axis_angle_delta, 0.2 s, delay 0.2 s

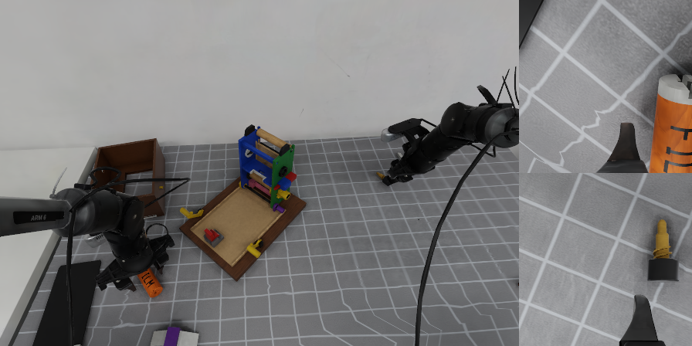R 466 -286 58, 27 13 -95, 42 -91 0, 42. L 242 288 23, -7 8 -99, 64 -76 -11, 48. Camera 11 38 597, 66 2 -75, 0 -100 -3

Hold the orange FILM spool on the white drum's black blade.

right position: 0.0 0.0 0.0; rotation: -0.25 -0.96 -0.16 0.1; gripper: 4.2
left position: 0.0 -0.1 0.0; rotation: 0.62 -0.03 0.79 0.7; gripper: 0.4
